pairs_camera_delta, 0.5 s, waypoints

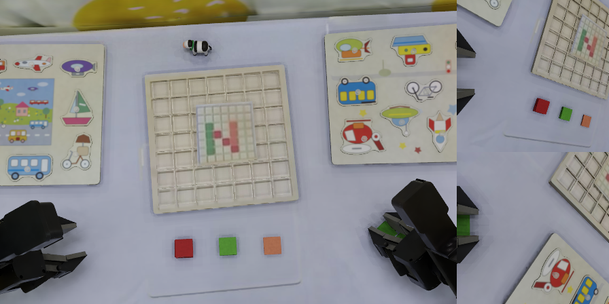R 231 114 815, -33 -17 93, 76 -63 15, 24. L -218 125 757, 47 1 88, 38 90 -21, 35. Camera 837, 0 -23 -97

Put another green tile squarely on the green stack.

R: position x=-15 y=+0 z=-21 rotation rx=+0.2 ry=-1.2 rz=-4.3 grip=-7 | L: position x=-1 y=+0 z=+1 rotation rx=+0.0 ry=+0.0 rz=+0.1 grip=-1
